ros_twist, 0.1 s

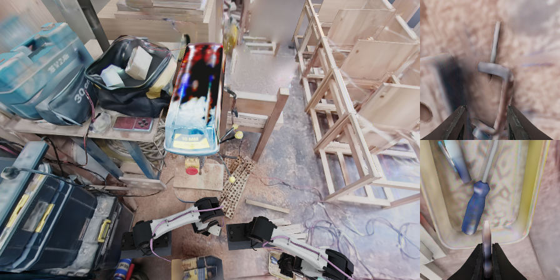R -139 -444 115, -2 8 -100, -92 39 5, 6. L 102 -50 76, 13 -26 -96, -90 37 -22, 32. Camera -108 -44 1403, 55 -3 -83, -7 -100 0

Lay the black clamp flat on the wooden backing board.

right_twist: {linear: {x: -0.027, y: -0.021, z: -0.001}, angular: {x: -0.04, y: 0.13, z: -0.08}}
right_gripper: {position: 0.000}
left_twist: {linear: {x: -0.005, y: 0.004, z: -0.029}, angular: {x: 0.02, y: -0.03, z: -0.03}}
left_gripper: {position: 0.031}
